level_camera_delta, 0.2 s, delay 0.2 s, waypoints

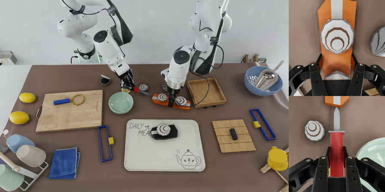R -63 818 648, 37 92 -9, -24 0 -97, 24. L 160 877 593, 0 100 1, 24 -1 97, 62. Camera 891, 1 81 58, 100 -1 0

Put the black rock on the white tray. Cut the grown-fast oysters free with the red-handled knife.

R499501500500500500476 L502497504499499500459
